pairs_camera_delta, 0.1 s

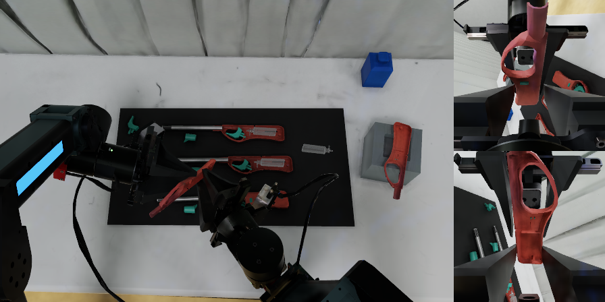R -38 49 724, -52 -70 48, 30 -68 -67, 30. L -66 48 715, 95 23 21, -31 67 68, 34. Camera 853, -2 -37 -93

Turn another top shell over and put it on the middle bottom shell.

R: position x=+0 y=+0 z=+0 rotation rx=+0.1 ry=-0.1 rz=+0.1 grip=-10 | L: position x=+0 y=+0 z=+0 rotation rx=+0.0 ry=+0.0 rz=-0.1 grip=-16
